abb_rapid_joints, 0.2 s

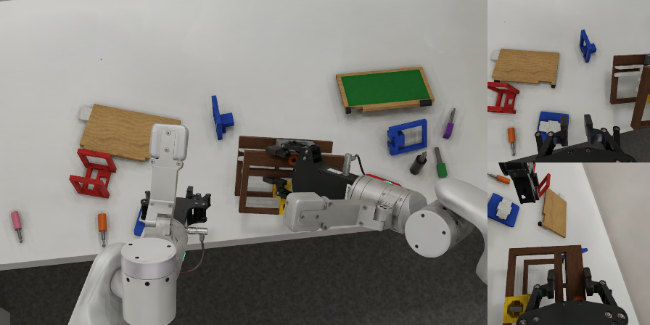R joints 53 35 -79 -78 12 -1 11, 564 -3 142, 56 71 -42, 72 -18 67, 37. L joints -20 20 25 -99 -57 61 40, 539 141 137, 67 -11 -74, -17 -99 0, 22. Camera 193 89 1060, 38 -5 -92, -12 -99 0
T_ROB_R: MoveAbsJ [52.7,35.1,-79.0,-77.6,12.3,-1.4,11.0], vmax, fine, tool0;
T_ROB_R: g_MoveTo 36.8;
T_ROB_L: MoveAbsJ [-20.4,19.6,25.4,-99.2,-57.0,60.9,39.5], vmax, fine, tool0;
T_ROB_L: g_MoveTo 21.9;

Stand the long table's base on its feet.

T_ROB_R: MoveAbsJ [50.5,36.2,-81.1,-80.0,3.5,-3.6,1.8], vmax, fine, tool0;
T_ROB_R: g_MoveTo 0.0;
T_ROB_L: g_MoveTo 22.3;
